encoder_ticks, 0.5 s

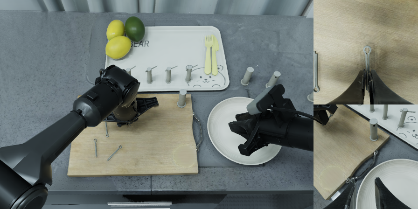R joints 3 70 -54 47 53 -64, 293 -154 148, 46 59 -67, 74 -67 -8, 19. L joints -32 106 -88 6 67 -54, 350 101 43, 17 1 -99, 32 -95 4, 3. Camera 5 11 705, 51 2 -86, 3 -100 -1
2086,2843,1433,2581,2649,1319,19,1680,3251,1050,2113,2814,1438,3

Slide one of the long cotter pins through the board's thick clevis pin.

2110,2896,1382,2639,2708,1396,19,1675,3199,1070,2067,2759,1720,0
